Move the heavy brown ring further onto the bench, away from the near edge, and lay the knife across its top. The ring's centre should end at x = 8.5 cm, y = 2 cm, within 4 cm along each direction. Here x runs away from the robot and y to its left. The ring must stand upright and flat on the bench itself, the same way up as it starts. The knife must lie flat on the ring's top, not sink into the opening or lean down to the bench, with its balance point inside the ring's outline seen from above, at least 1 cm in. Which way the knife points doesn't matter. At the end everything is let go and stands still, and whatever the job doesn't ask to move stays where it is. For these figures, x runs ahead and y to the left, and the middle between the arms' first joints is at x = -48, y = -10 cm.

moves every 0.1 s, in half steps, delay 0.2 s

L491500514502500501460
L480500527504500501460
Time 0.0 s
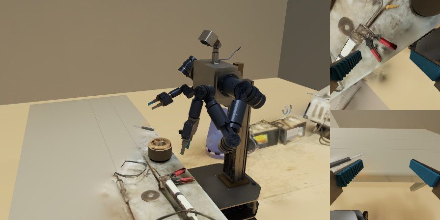C520 R468696798413540470466499594092e601667845 L520682590478597492533515593091e574658568

L459498556507502505460e474478501
L439496582510502508460e459470507
L431496594512502508470
L426500601512502508488
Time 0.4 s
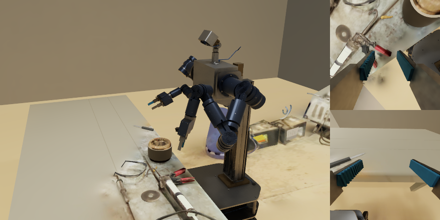C520 R468696798413540470466499594092e601667845 L514682599475597496533513593032e569656570

L425504603514502509500e443496546
L425506605514504509500e450496546
L429510598513502507500
L433512593513502507500
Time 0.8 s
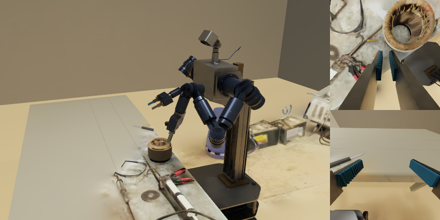C520 R468696798413540470466499594092e601667845 L499682620469595505534506594012e558655578

L453508566509502505500
L471506541
L487502519
L495500507
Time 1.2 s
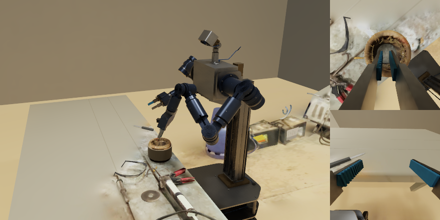C520 R468696798413540470466499594092e601667845 L487684636466593512535500594012e551656587

hold
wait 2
L498514499
L497526501
L497556503
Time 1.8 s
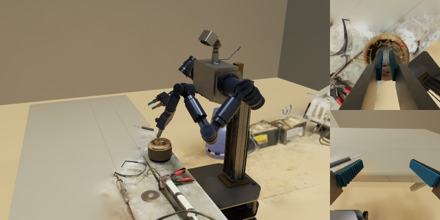C520 R468696798413540470466499594092e601667845 L486685638465593513535500594012e550656589

L495578502
L497588503
L497586503e536558517
L497564503e529550521
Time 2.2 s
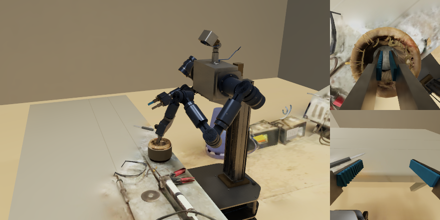C520 R468696798413540470466499594092e601667845 L485697638465593513535500594012e554663589

L499540504
L493514502
L488498504
L485492507
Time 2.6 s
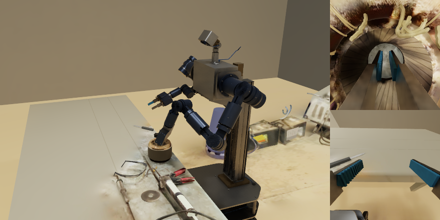C520 R468696798413540470466499594092e601667845 L484708638466593512535500594012e558670592

L485492507e491504520
L483490505e491506520
L483492507
L473490512
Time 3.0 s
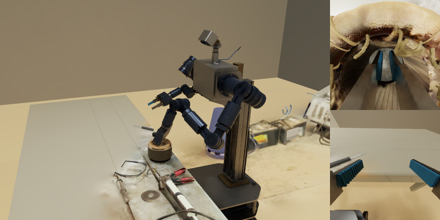C520 R468696798413540470466499594092e601667845 L481707639466593512535501594012e556669594

L464490513
L458488517
L458486517
L455484518
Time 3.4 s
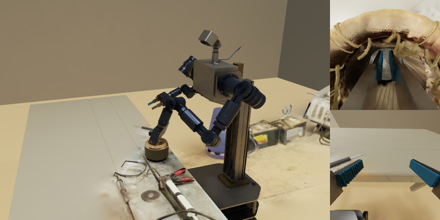C520 R468696798413540470466499594092e601667845 L476706641467594512535500594011e552667598

L455486518
L453486517
L454486516
L456486516
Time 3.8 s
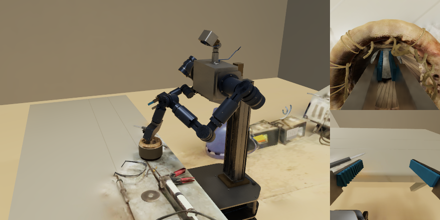C520 R468696798413540470466499594092e601667845 L467704644467594512535500594011e546662603

L455486518
L455486518
L456486516
L458486517
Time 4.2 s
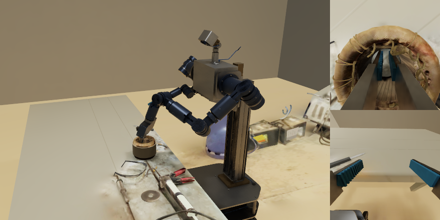C520 R468696798413540470466499594092e601667845 L457701647467594512534500594011e540655608

L460486516
L473490512
L482492509
L492498504
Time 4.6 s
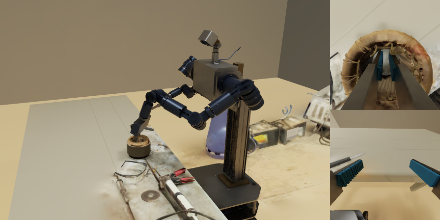C520 R468696798413540470466499594092e601667845 L449699650466593512534500594011e536648613

L497498503
hold
hold
L507486498
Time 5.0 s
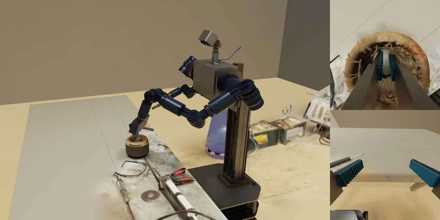C520 R468696798413540470466499594092e601667845 L448698651466593512534500594011e535646615

L515470495
L517440506
L522416516
L519442566504502508538
L514482609506504513538
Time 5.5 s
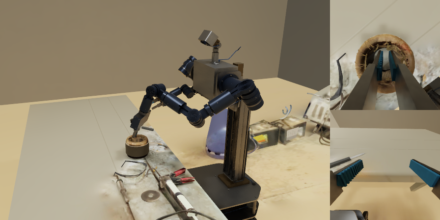C520 R468696798413540470466499594092e601667845 L450688652465593512534501594011e534645614

L517504627507508517520
L517508627509508522500
L517516627511508523500
L515518626512508521500e529566563
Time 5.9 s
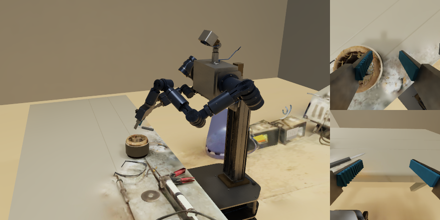C520 R468696798413540470466499594092e601667845 L454683674456588518537500593049e535649622

L515520626512508521500e534566571
L517522627511508523500
L515522620511506523500
L515524620511506523500
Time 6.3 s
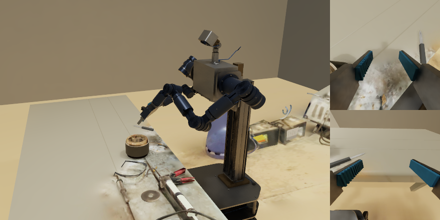C520 R468696798413540470466499594092e601667845 L457687701443577527543499591049e540662634

L515524624511508523500e563558590
L517524627511508523500e586560611
L517542614512506521500
L515560603512506521500
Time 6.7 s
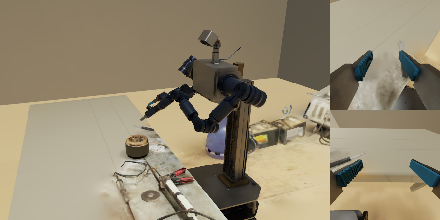C520 R468696798413540470466499594092e601667845 L459691724433565535547500588049e549672646

L510568556507504511500
L507562517
L501546503
L501538498e524510515
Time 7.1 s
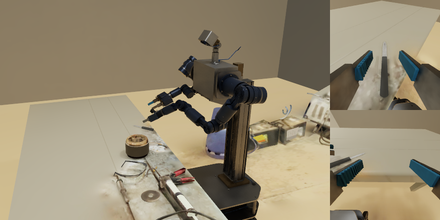C520 R468696798413540470466499594092e601667845 L462702744427553543551500586049e564680661

L501520498e520506516
L501506503
hold
hold
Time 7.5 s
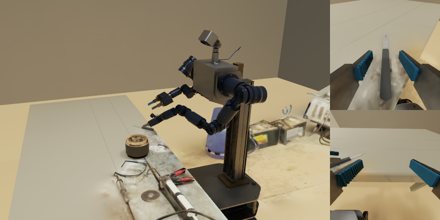C520 R468696798413540470466499594092e601667845 L462710743427553543550500586049e568682662

hold
hold
L498514499500500500484
L496530499500502500484
L498528499500502500495
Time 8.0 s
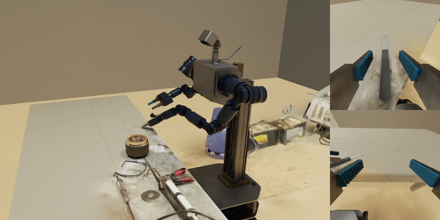C520 R468696798413540470466499594092e601667845 L462711743427553543551500586044e568682662

L500522500e511502510
L500510500500500500465e511500512
L500502500500498500465
L500500500500500500483
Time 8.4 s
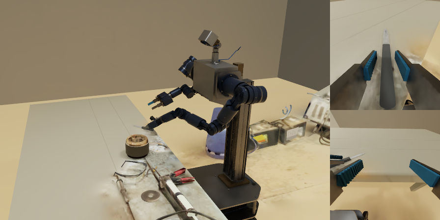C520 R468696798413540470466499594092e601667845 L461715743427553543551501586025e569683662

L500500500500500500484
L500502500500500500484
L500502500500500500484
hold
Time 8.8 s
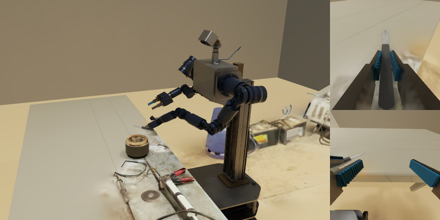C520 R468696798413540470466499594092e601667845 L461715743427553543551501586016e569683663

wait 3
L501484492
L500468483
L499438466
L499412449
L498402434
L498404423
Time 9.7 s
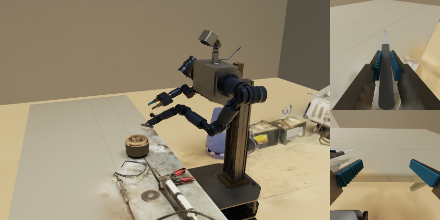C520 R468696798413540470466499594092e601667845 L461705738427553543551501586016e568684660

L497418408
L497432395
L497456382
L497470376
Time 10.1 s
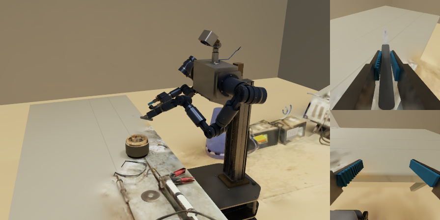C520 R468696798413540470466499594092e601667845 L461686720427552543551500586016e564684651

L496486373
L497498372e502510410
L498502374498498499490e505506408
L497500370
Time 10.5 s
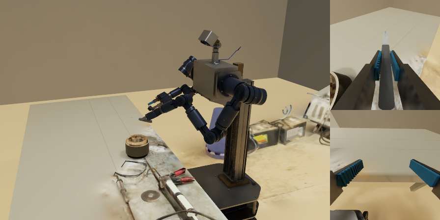C520 R468696798413540470466499594092e601667845 L460681694427552543551500586016e563686636

L497500372
L495500371
L497504376
L497510382
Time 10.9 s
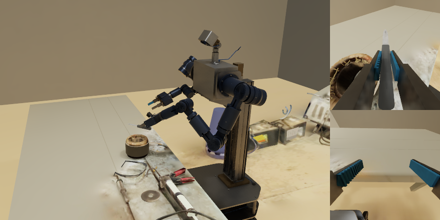C520 R468696798413540470466499594092e601667845 L460681666427553542551501586016e566687617

L498528429
L499542474
L501536496
L501526498
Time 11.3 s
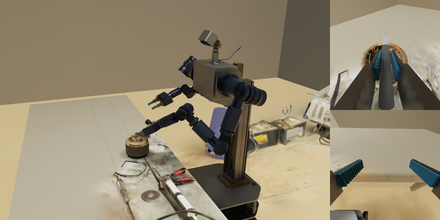C520 R468696798413540470466499594092e601667845 L459685647426553542550502586016e570686604

L500512500
hold
hold
hold
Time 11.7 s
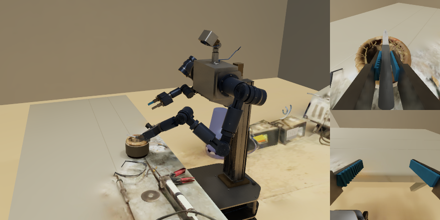C520 R468696798413540470466499594092e601667845 L459689647427553542551501586016e573687604

L500500500500498500516
L500500500500498500516
L500500500500500500508
hold
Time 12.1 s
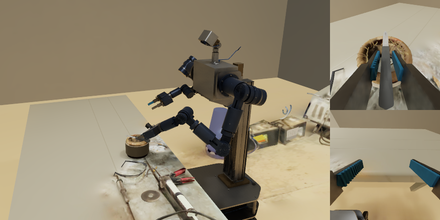C520 R468696798413540470466499594092e601667845 L459689647426553542550501587027e573687604

hold
hold
L500486500500500500513
L500470500500500500513
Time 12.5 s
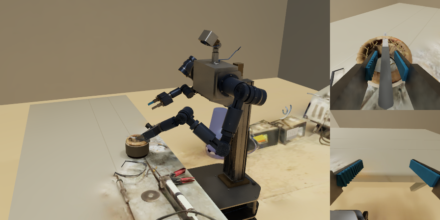C520 R468696798413540470466499594092e601667845 L459689647426553542550501587031e573687604

L515442486
L531420473
L559442449
L580464429
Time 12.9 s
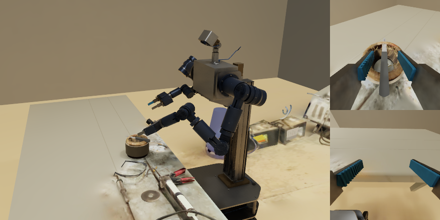C520 R468696798413540470466499594092e601667845 L462680646426553542550501587044e571685602

L583480428
L578482434
L557490452
L534494470
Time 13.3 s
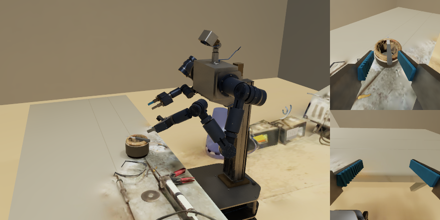C520 R468696798413540470466499594092e601667845 L477672632426553542550501587044e578684592

L515498486
L503500497
hold
hold
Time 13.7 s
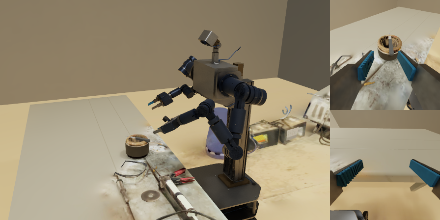C520 R468696798413540470466499594092e601667845 L484670626426553541550501587044e584683587

hold
hold
hold
hold
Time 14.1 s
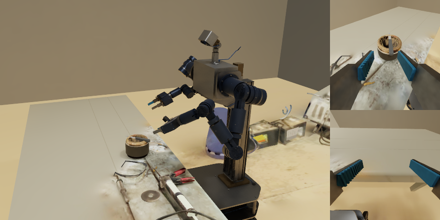C520 R468696798413540470466499594092e601667845 L484670626426553542550501587044e584683587

hold
hold
hold
hold
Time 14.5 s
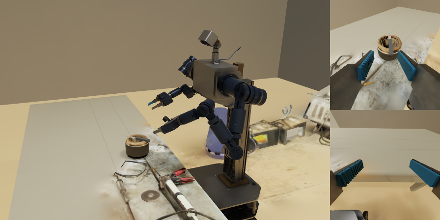C520 R468696798413540470466499594092e601667845 L484670626426553542550501587044e584683587

hold
hold
hold
hold
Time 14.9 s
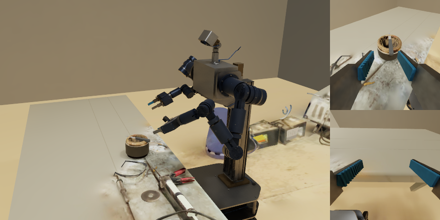C520 R468696798413540470466499594092e601667845 L484670626426553542550501587044e584683587

done
